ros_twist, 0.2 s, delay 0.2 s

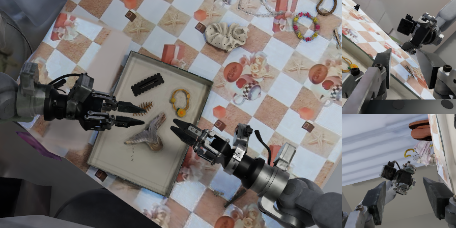R 302 -31 155, 31 95 1, -14 5 -99, 51. L 306 49 149, 12 -99 -12, -81 -16 56, 32. Camera 145 -57 1107, 19 4 -98, 23 -97 0

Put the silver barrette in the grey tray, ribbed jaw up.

right_twist: {linear: {x: 0.017, y: 0.041, z: 0.024}, angular: {x: 0.30, y: 0.19, z: -0.15}}
right_gripper: {position: 0.051}
left_twist: {linear: {x: 0.005, y: -0.015, z: 0.006}, angular: {x: -0.24, y: -0.06, z: -0.06}}
left_gripper: {position: 0.032}
